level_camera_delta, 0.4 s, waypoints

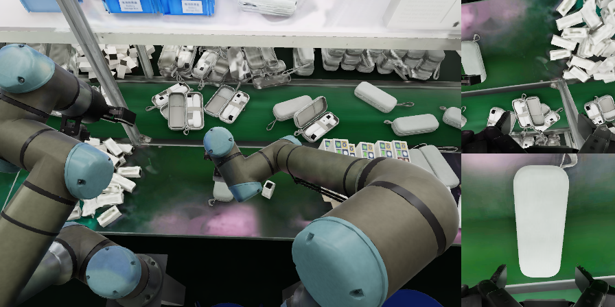R -9 880 482, 6 94 34, -99 1 15, 88. L -297 590 444, 7 92 38, -98 0 18, 87. Camera 964, 0 86 50, 100 0 0

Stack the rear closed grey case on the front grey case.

R553502608502543497500 L500500500500500500501
